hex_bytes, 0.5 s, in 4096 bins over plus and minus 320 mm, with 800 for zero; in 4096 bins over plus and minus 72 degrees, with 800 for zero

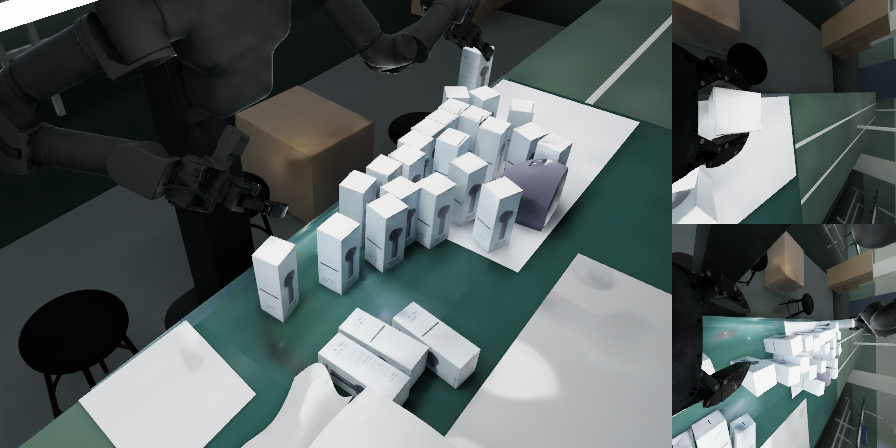R -149 791 997, 57 62 54, 69 0 -72, 88. L 446 779 1723, 52 70 49, 68 1 -73, 68. Camera 1022, -1 65 76, 100 1 0

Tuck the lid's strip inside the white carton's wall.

80080080080080080028A71E7FE8DE8667FF79C628
